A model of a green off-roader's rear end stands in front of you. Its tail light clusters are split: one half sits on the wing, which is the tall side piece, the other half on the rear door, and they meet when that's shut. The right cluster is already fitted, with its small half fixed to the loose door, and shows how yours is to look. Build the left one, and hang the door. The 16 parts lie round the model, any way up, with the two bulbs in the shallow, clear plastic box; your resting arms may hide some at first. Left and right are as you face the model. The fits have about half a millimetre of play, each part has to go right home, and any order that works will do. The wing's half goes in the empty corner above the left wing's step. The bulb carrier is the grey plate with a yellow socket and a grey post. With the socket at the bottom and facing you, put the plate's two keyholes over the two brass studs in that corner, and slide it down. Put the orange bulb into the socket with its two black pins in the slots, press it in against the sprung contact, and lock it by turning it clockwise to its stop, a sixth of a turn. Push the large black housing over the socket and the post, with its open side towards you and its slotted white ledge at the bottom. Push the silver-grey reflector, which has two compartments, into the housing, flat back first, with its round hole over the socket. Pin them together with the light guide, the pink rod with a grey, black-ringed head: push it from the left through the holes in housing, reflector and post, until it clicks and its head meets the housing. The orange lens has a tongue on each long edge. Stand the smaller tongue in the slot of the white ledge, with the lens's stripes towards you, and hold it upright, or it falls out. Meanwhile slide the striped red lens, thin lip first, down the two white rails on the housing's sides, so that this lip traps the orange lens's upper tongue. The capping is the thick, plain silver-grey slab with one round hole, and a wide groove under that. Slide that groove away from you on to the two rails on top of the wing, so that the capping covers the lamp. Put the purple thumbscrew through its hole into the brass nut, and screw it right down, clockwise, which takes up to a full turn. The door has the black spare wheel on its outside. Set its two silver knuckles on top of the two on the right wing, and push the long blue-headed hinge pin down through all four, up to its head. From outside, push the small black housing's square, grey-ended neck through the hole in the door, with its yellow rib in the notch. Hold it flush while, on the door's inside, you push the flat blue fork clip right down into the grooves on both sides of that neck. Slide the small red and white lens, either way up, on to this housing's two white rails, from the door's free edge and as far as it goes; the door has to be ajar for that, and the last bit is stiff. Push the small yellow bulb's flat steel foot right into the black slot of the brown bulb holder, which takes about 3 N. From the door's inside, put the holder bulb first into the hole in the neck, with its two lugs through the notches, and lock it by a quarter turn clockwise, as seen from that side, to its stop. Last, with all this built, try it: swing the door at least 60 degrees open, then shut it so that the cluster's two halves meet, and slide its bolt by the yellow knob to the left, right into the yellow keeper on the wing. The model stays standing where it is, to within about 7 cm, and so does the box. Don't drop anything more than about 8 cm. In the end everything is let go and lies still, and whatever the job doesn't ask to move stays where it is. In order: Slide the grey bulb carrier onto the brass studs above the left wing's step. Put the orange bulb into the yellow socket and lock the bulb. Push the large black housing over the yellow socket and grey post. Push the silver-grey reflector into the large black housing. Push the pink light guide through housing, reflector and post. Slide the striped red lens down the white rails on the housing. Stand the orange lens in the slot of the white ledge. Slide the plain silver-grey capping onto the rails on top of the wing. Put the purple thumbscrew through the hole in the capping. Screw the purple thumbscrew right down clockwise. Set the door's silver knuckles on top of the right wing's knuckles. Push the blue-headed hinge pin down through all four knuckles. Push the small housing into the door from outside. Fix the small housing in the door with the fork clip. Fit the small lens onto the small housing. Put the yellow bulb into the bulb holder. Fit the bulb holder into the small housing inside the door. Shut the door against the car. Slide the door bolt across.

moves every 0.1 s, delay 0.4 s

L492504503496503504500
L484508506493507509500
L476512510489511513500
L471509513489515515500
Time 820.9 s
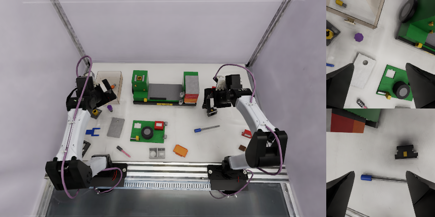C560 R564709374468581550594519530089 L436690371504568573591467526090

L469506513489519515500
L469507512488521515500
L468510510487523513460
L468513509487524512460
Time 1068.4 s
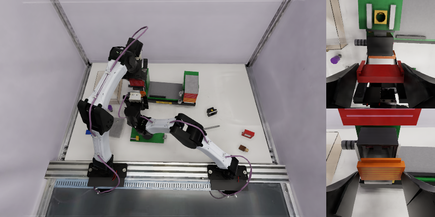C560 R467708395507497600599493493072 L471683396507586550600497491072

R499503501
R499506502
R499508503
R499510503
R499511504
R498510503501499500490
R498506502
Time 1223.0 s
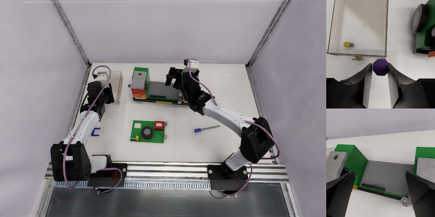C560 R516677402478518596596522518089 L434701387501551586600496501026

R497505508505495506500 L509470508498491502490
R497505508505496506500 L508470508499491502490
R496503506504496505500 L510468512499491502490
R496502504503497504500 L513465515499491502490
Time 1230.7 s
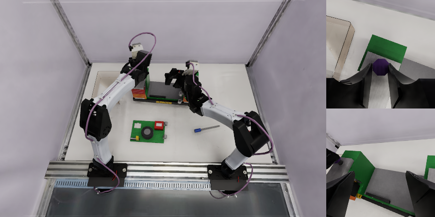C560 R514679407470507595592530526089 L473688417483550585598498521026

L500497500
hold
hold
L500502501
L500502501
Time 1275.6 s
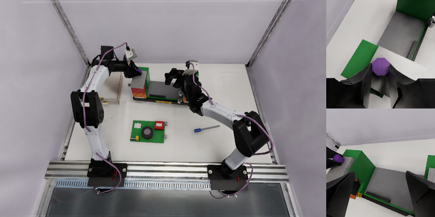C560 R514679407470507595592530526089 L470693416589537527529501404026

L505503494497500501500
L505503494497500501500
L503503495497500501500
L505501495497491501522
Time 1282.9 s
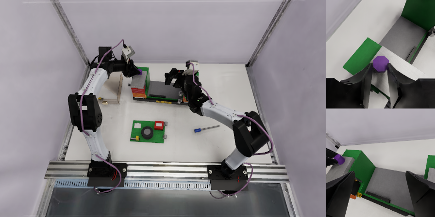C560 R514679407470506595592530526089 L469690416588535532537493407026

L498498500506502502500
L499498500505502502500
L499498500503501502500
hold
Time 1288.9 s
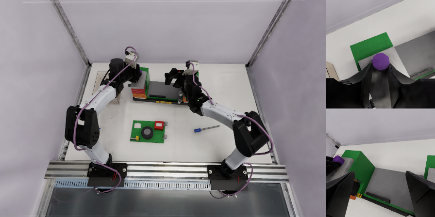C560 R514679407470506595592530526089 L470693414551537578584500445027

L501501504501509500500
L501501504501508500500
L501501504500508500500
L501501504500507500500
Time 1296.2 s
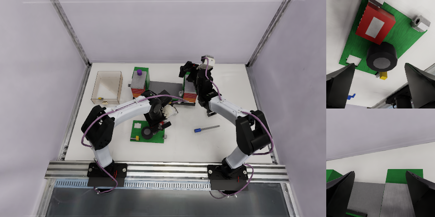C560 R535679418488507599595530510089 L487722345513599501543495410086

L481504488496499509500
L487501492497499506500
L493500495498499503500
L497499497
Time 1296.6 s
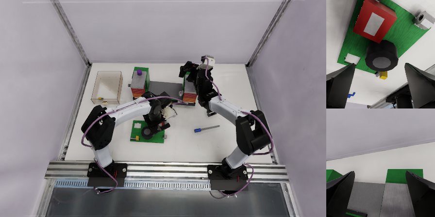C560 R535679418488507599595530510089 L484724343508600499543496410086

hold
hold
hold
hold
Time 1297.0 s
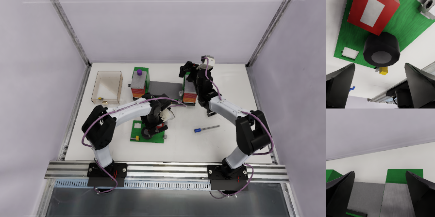C560 R535679418488507599595530510089 L480724342502600497543497410086

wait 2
L501509500
L500516500
L499521499
L502521501500500500500
L505518504
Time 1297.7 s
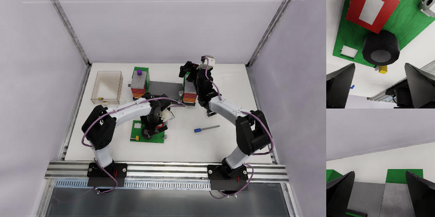C560 R535679418488507599595530510089 L480724341502600497543496410086

L505515504
L504510503
L504509503
L504510503
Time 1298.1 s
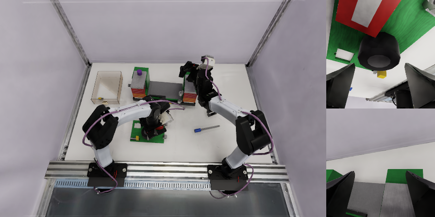C560 R535679418488507599595530510089 L479729340500600495544496410086

L503512503
L502513501
L503510502
L503506502
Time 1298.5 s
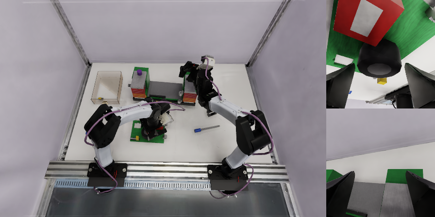C560 R535679418488507599595530510089 L479732340500600495544496410086

L504504503
L503503502
L502502502
L502502501
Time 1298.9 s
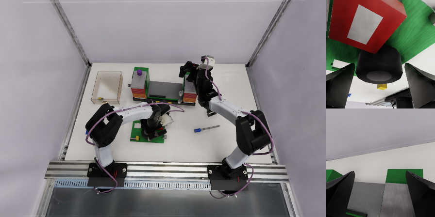C560 R535679418488507599595530510089 L479734340500600495544496410086

L502502501
L501502500
hold
hold
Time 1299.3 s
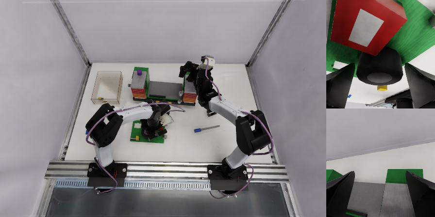C560 R535679418488507599595530510089 L479735341501600496544496410086

hold
hold
L500500500500500500460
L500500500500500500460
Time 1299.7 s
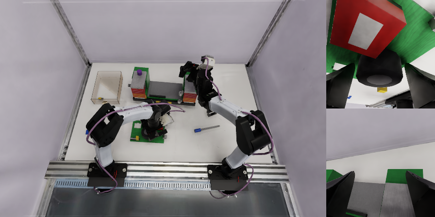C560 R535679418488507599595530510089 L480735341501600496544496410086

L500500500500500500460
L500500500500500499460
L500500500500500499460
L500500500500500499460
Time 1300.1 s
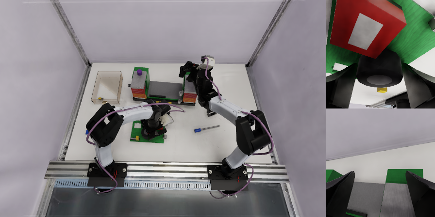C560 R535679418488507599595530510089 L480735341501600496544496410066

hold
hold
hold
hold
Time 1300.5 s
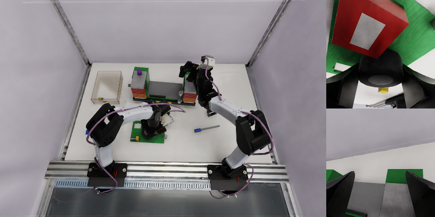C560 R535679418488507599595530510089 L480735341501600496544496410066

R497488499499499498500 L496491503500498499490
R495476498497498495500 L493482506501497498490
R491473494495496490500 L483474511503492497490
R489475489493494485500 L473467517505487495490
R491487485492494484500 L473466517507487495490
R493497481489493481500 L469467516508486495490
R494502479489492479500 L467471515508485495490
R496502480490493482500 L470477512507486497490
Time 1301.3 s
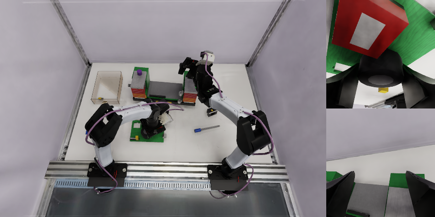C560 R533674418487508599596527511089 L478734342502600497547497412066

R495501477491491481460 L466477514508484496490
R495501474490490479460 L465478514510483496490
R497498478492492483461 L472481511508486497490
R496497476492490482489 L472481512510485497490
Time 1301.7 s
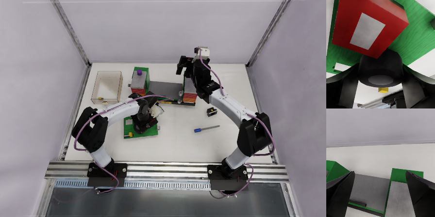C560 R530672415483519597598513514089 L469727346507600504559499420066

R497500473491489480493 L473482514511486497490
R499502469490487477500 L479485511509489498490
R498502465490485476500 L486486510508492499490
R500505464489485476500 L497488510507496499490
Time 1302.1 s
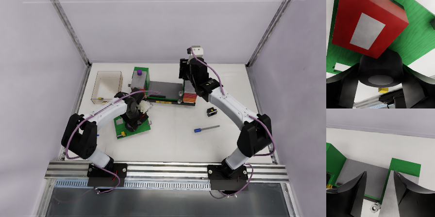C560 R528674409480531593598498522041 L458724349510599511573501431066

R502506462489484475500 L501490509506498500490
R504506461489483476500 L501490508505498499490
R505506461489483476500 L501489508505499499490
R507507460489482476500 L502490508505499499490
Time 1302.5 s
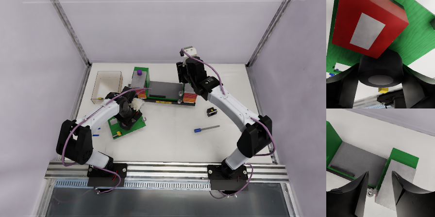C560 R527675403478542588593483531041 L453723349510598515578502438066

R507506460489482477500 L502491508505499499490
R509507460489481477500 L502493507504499500490
R510507459489481478500 L501495506
R511508459489480478500 L501496505
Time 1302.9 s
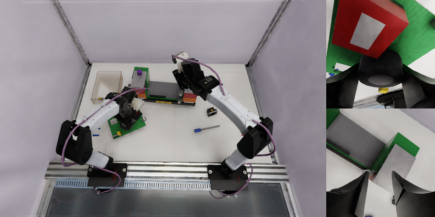C560 R527678392478557579581465548041 L453722349510598517579502438066

R512508459489480479500 L501497503
R512508460489479479500
R513508461489479480500
R514509461488479480500
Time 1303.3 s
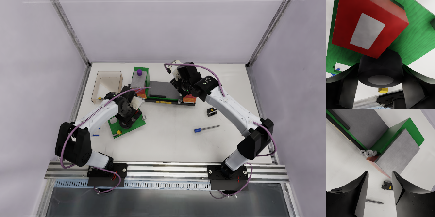C560 R529682383479569570563455563041 L453721351510598520579504439066

R515510461488479480500
R516512461488478480500
R516514461487478480500
R518517461486478480500
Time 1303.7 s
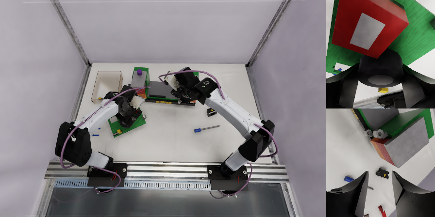C560 R532685373482578560542451577041 L453720351510597520579505439066

R520521460485478479500
R521526460483478478500
R522527461483479478500
R521529463482479479500
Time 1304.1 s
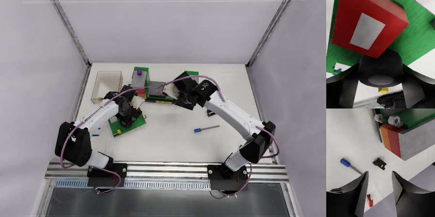C560 R534686365486585551519452586041 L453720351510597520579505439066

R521531464481480479500
R520539467479482479500
R518547470477483479500
R515541476480488483500
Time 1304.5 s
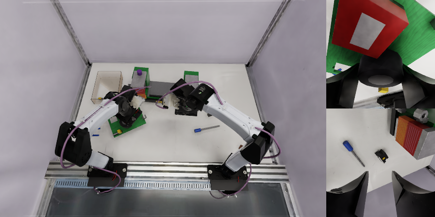C560 R537691358492591541497459591041 L453720351510597520579505439066

R513546480481492485500
R512547483482495487500
R512552484482497488500
R510553486484497490500
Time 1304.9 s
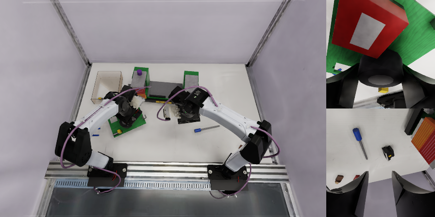C560 R542701352504596527475475594041 L453720351510597520579505439066

R509548488486498493500
R510539489489499495500
R510532490490500496500
R510527490491500496500
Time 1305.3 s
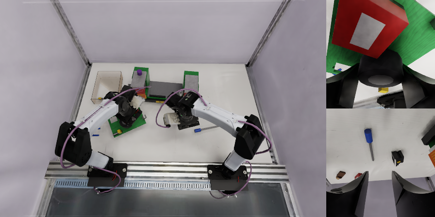C560 R543711350512598517470487595041 L453720351510597520579505439066

R510524489492500496500
R511522489492500496500
R511521488492500496500
R512521488492500496500
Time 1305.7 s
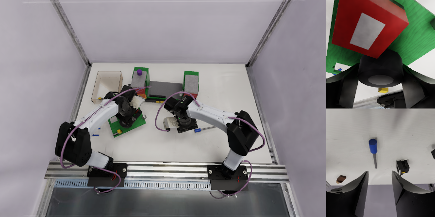C560 R544721350515598512469493595041 L453720351510597520579505439066

R512521488492500496500
R513520488492500496500
R512517488493499497500
R512515488493499497500
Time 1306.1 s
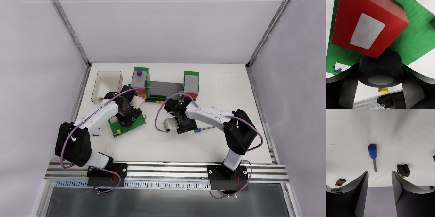C560 R544724350515598512469493595041 L453720351510597520579505439066

R512512487492500496500
R511510488492500496500
R511509487492500496500
R511509487492500496500
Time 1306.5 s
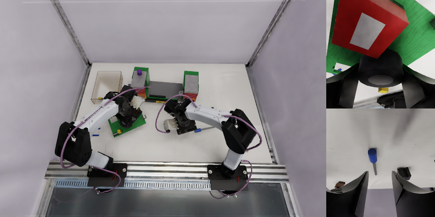C560 R544727350515598512469493595041 L453720351510597520579505439066

R511508488493500496500
R510506490494500497500
R507503493496500498500
R504500495
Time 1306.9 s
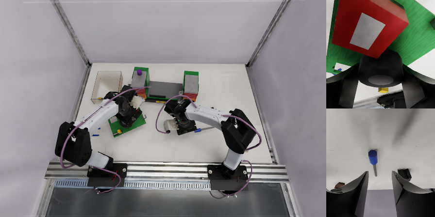C560 R544728350515598511469494595041 L453720351510597520579505439066

R502499497
R501498499
hold
hold
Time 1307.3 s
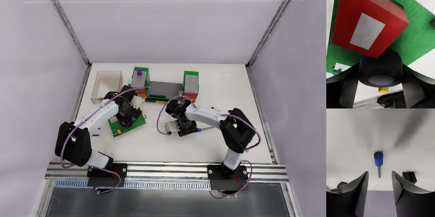C560 R546729348517598506469499595041 L453720351510597520579505439066

hold
hold
hold
hold
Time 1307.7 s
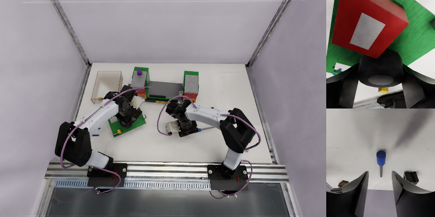C560 R547729347518598505469501595041 L453720351510597520579505439066

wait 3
R501508501
R502515502
R504520502
R504522503
R503521504
R501518504
R500516504
R500515504
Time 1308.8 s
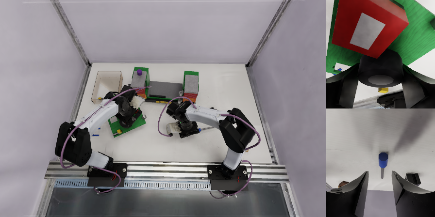C560 R548732346519598504469502595041 L453720351510597520579505439066

R500515503
R501516503
R501513502
R501510502
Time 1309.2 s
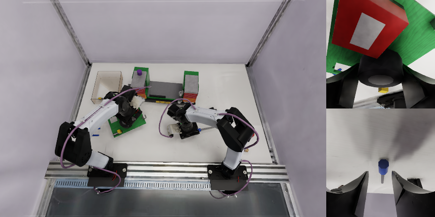C560 R549736347519598504469502595041 L453720351510597520579505439066

R500507502
R500506502
R501506501
R501506501
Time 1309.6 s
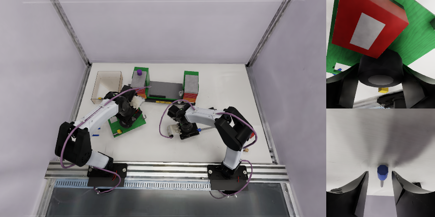C560 R549738347518598504469502595041 L453720351510597520579505439066

R501505501
R501503501
hold
hold
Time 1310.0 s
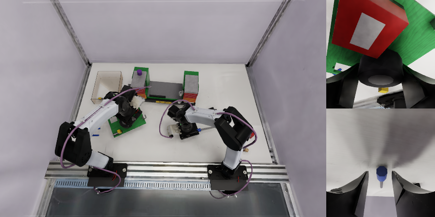C560 R549739347518598505469501595041 L453720351510597520579505439066

hold
hold
R500500499500500500460
R500500499500500500460
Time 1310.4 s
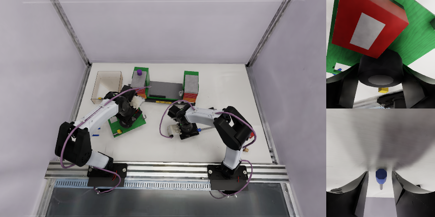C560 R549740347518598505469501595041 L453720351510597520579505439066

R500500499500500500472
R500499499500500500483
R500499499500500500483
R500499499500501500483
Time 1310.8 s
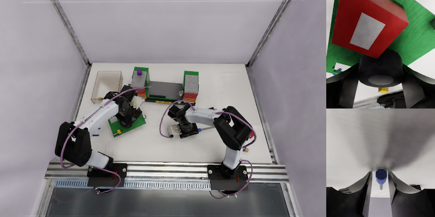C560 R549740347518598505469501595023 L453720351510597520579505439066

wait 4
R502491502501502501490 L503501506505504503490
R503483505502504501490 L506502511511509506490
R509472511503509503490 L508501516516511508490
R514460516504514505490 L507501520520512509490
R512458518505514506490 L502499519518508508490
R514455519507516507490 L502496522519508508490
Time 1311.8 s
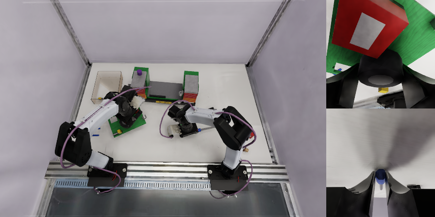C560 R549740347518598505469501595017 L454720352509597522578507437066

R517456516506517506490 L504494523521508508490
R517463511505515505490 L503495520519507507490
R520460512506517506490 L505492520521507508490
R522459511507517506490 L506488523523506508490
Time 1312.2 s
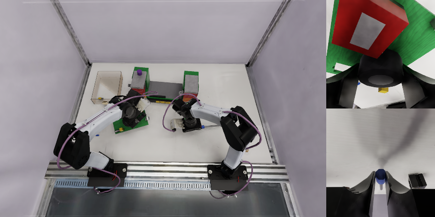C560 R553733351515599505480498598018 L456722354506594533570519431066

R518463510506515505490 L506489522521505507490
R521460511507517506490 L508486522522505506490
R523460509508518506490 L508483523524505506490
R520465507507515505490 L506483520522503505490
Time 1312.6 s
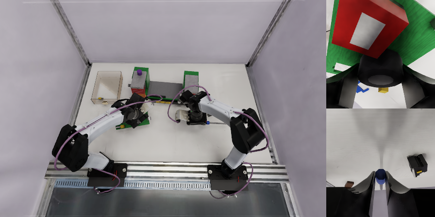C560 R560724354511599506498494600018 L458722358503588547560536429066

R524462505508517505490 L509479519524503505490
R525460504508517506490 L511475520526503505490
R521465504507515505490 L508478518523502504490
R524462502509516505490 L511474517526501504490
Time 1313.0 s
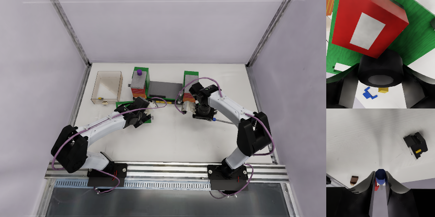C560 R567716357508599510515489598018 L462721362503580560551550430066

R524461500509517505490 L511469516528500503490
R527461497510519505490 L516462513532499503490
R529459497510520505490 L518457511534499502490
R514452502514513507490 L517452509536495500490
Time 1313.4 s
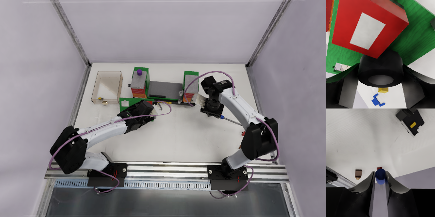C560 R574708357507599513530486594018 L465718365504570571544563436066

R499444509516507508490 L515450507537493498490
R485443517518502511490 L513452503534490496490
R478445520517499514490 L511457501531488495490
R477455518514498514490 L507464499526487495490
